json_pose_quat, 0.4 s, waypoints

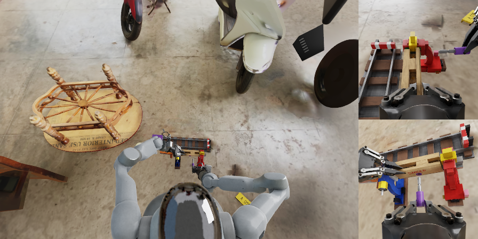R 382 -75 154, 50 28 -82, -6 -93 -35, 15. L 490 -15 116, -4 -71 -70, -100 6 0, 11. Camera 46 17 1541, 47 1 -88, 0 -100 -1
{"right": {"position": [0.382, -0.075, 0.154], "rotation": [0.165, -0.951, 0.073, -0.251], "gripper": 0.015}, "left": {"position": [0.490, -0.015, 0.116], "rotation": [0.280, 0.634, -0.671, 0.265], "gripper": 0.011}}

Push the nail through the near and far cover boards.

{"right": {"position": [0.367, -0.050, 0.100], "rotation": [0.173, -0.948, 0.079, -0.254], "gripper": 0.000}, "left": {"position": [0.490, -0.015, 0.115], "gripper": 0.000}}
